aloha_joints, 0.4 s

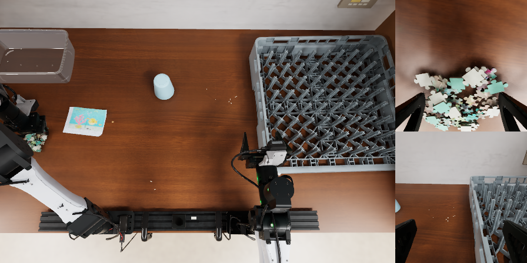R joints -1 1 1 -5 -4 1, 246 -240 176, 99 5 -9, 5 -100 -2, 94. L joints 40 130 98 -64 -7 31, 298 527 18, -15 3 -99, 14 -99 -5, 79. Camera 32 -45 885, 30 -1 -95, 0 -100 1
[0.697, 2.268, 1.716, -1.117, -0.128, 0.545, 0.84, -0.010, 0.018, 0.011, -0.086, -0.064, 0.010, 1.00]

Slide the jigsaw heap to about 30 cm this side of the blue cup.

[0.716, 2.074, 1.460, -1.032, -0.108, 0.382, 0.82, -0.010, 0.018, 0.011, -0.086, -0.064, 0.010, 1.00]
